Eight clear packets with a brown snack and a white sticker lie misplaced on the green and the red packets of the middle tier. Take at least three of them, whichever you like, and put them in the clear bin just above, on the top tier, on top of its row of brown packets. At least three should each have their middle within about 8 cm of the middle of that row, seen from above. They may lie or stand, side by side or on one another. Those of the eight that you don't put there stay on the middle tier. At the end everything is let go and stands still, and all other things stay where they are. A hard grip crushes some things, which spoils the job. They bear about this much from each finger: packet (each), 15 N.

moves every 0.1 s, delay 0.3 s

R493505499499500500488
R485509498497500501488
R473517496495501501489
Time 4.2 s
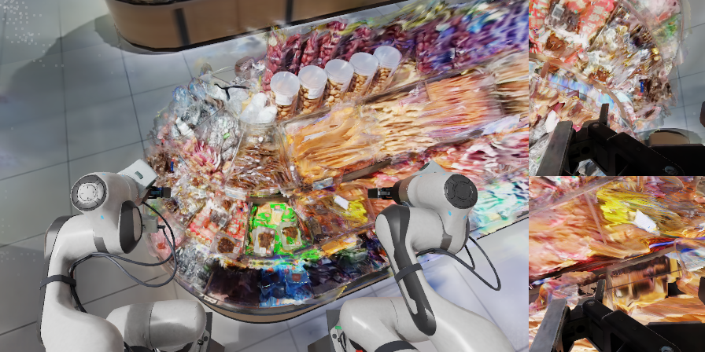C558 R589710366497588547400497498088e582668216 L410708365498588548400499498088e429666215

R462522495494502502500
R457525494493502503500
R455526494492502504500
R455526494492502504500
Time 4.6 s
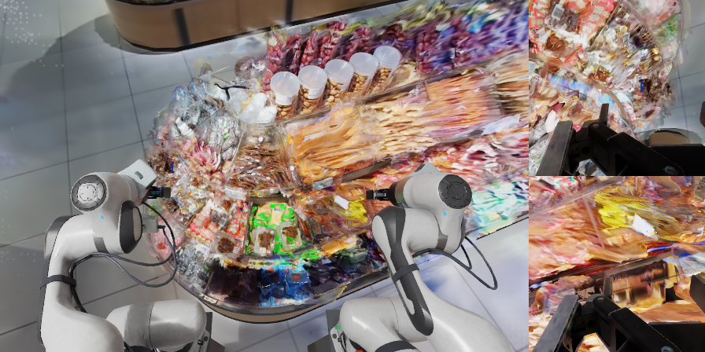C558 R586713365497589545400498498075e582668217 L410708365498588548400499498088e429666215

R454527495492502504500
R463520497493502504500
R463521497493502504500
R461521498493502504500
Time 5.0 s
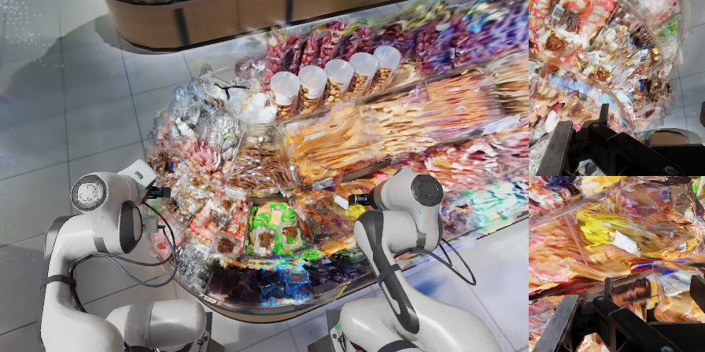C558 R574721364495592539400495499075e583666218 L410708365498588548400499498088e429666215

R456524497493503504500
R463520499494502504500
R462522498494502504500
R460523498494503504500
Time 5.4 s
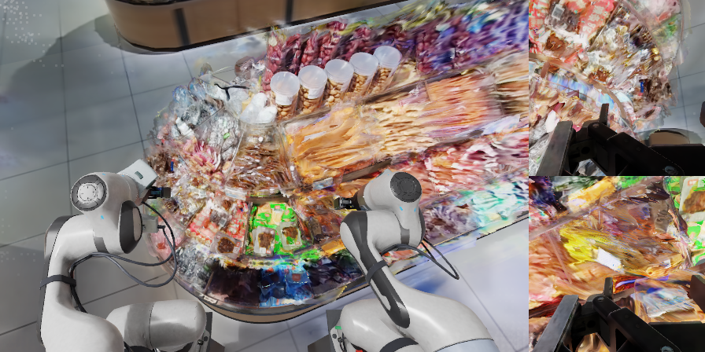C558 R564727362493594532400493500075e584663222 L410708365498588548400499498088e429666215

R456525497493503504500
R462521498494503503500
R461522498494502503500
R460522498493502504500
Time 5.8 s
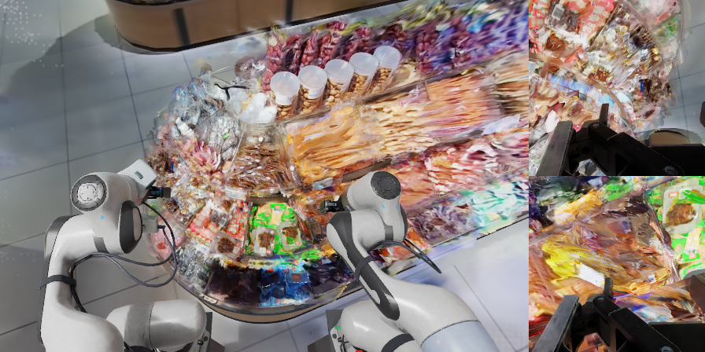C558 R554734361491596527400491502075e585658227 L410708365498588548400499498088e429666215

R455524497493503504500
R462518498494503504500
R460519499493503504500
R457519499493502504500
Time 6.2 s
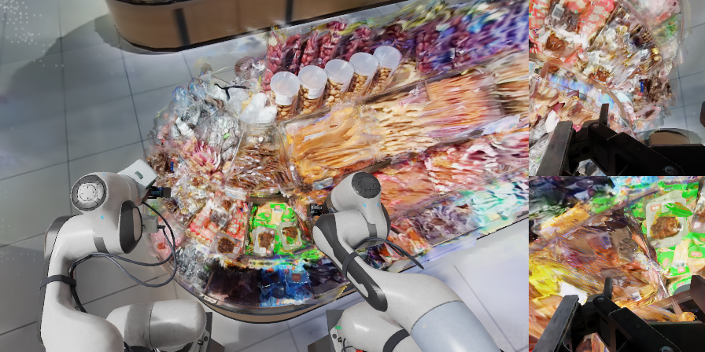C558 R544741360490597521401489503075e585654234 L410708365498588548400499498088e429666215

R453521499492502504500
R449524498491503504500
R447526498491503504500
R451524499491503504500
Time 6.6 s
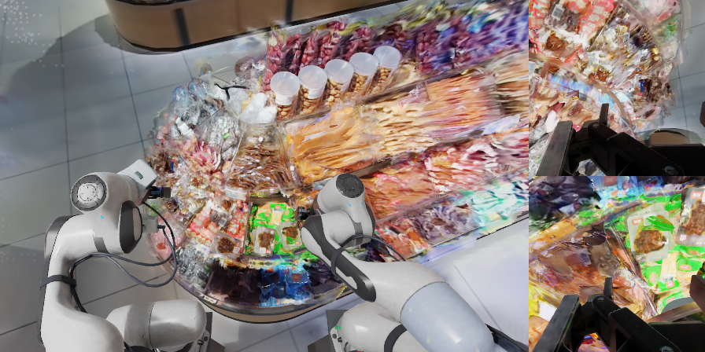C558 R535747358488598516401487505075e583649241 L410708365498588548400499498088e429666215

R451524499491503504500
R451524499491503504500
R457519499492503504500
R456522499492503504500
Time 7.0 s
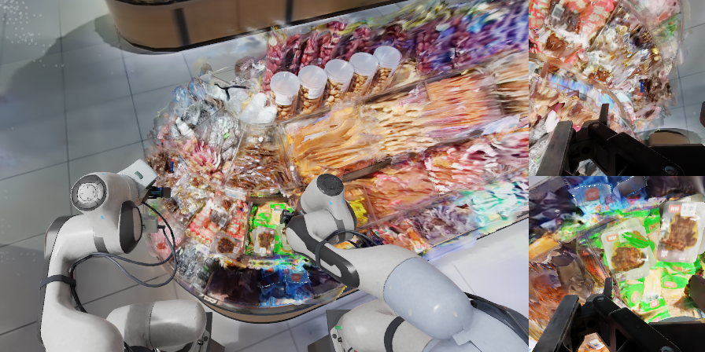C558 R523755357486599509401485507075e580644253 L410708365498588548400499498088e429666215

R455525499492503504500
R464519500494503503500
R466523500495502503500
R467526500495503503500
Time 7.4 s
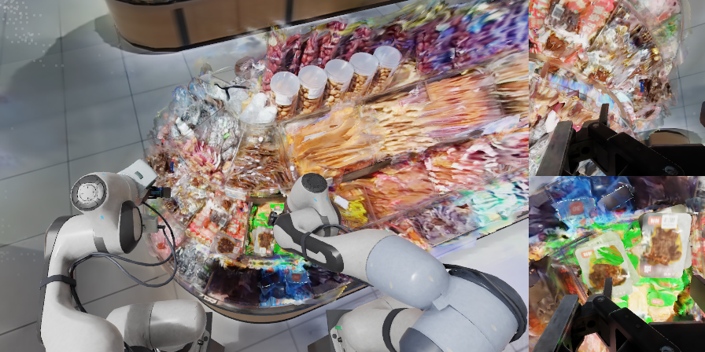C558 R513762356483599502402483509075e576641265 L410708365498588548400499498088e429666215

R469530501495503503500
R472533501495503503500
R477524502496502503500
R481523503497502502500
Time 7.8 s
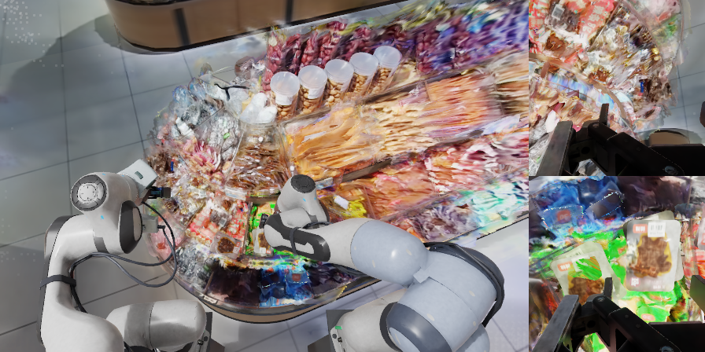C558 R506769356482598498402482510075e572641275 L410708365498588548400499498088e429666215

R484519503498502502500
R486515503499502502500
R487514502
R488512502
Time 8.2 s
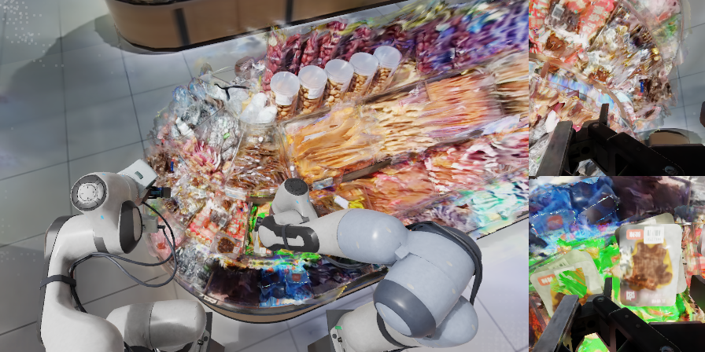C558 R502778357481598495402482511075e568641285 L410708365498588548400499498088e429666215

R489511502
R489508502
R490507502
R490507502
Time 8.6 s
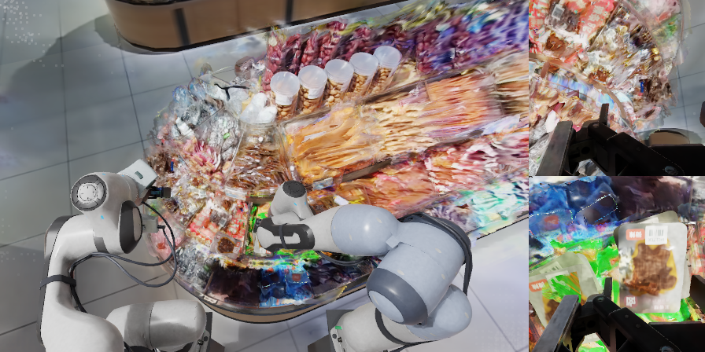C558 R501782357481598495402482512075e566642290 L410708365498588548400499498088e429666215

R491507502
R491507502
R491507502
R491504502
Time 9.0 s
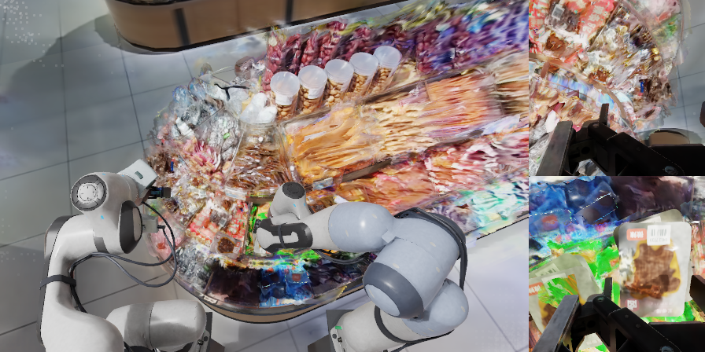C558 R501784357481598495402482512075e565643292 L410708365498588548400499498088e429666215

R491502501
R491501501
R491500501
R491500501
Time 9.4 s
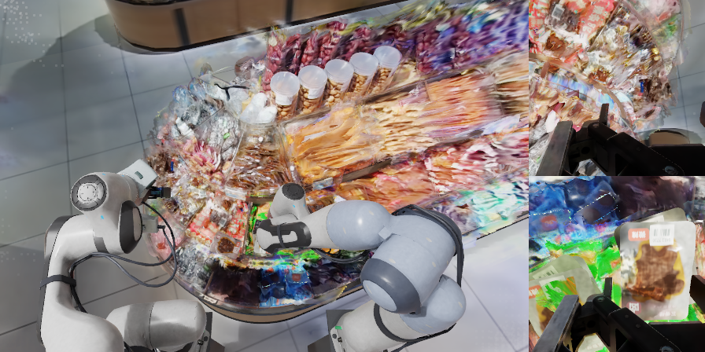C558 R501786358481598495402482513075e564643294 L410708365498588548400499498088e429666215

R492500501
R494500501
R497500500
hold
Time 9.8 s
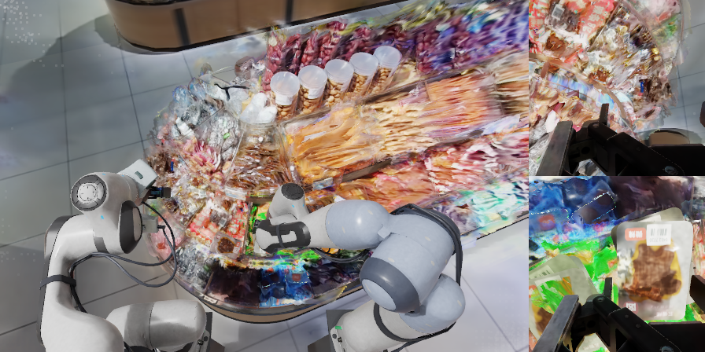C558 R499786358481598495403481512075e564643295 L410708365498588548400499498088e429666215

hold
hold
hold
R500503500
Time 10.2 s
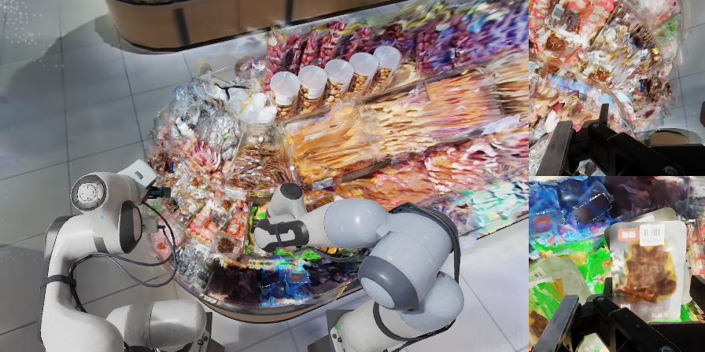C558 R498787358480598495403481513075e563643296 L410708365498588548400499498088e429666215

R500507499
R499509499
R499511498
R499512498
R499510499
R500508499
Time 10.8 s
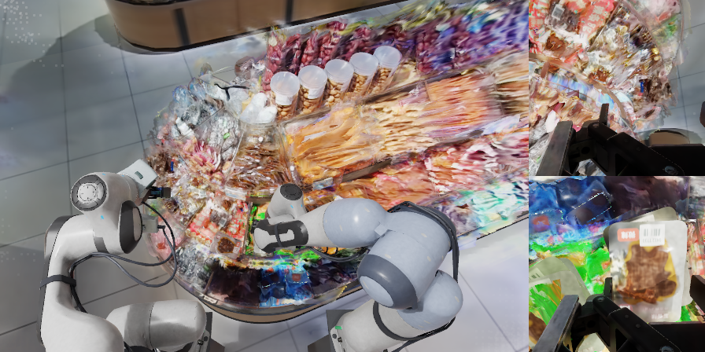C558 R498788358480598495403480513075e563644296 L410708365498588548400499498088e429666215

R500506499
R500504500
R500502500
hold
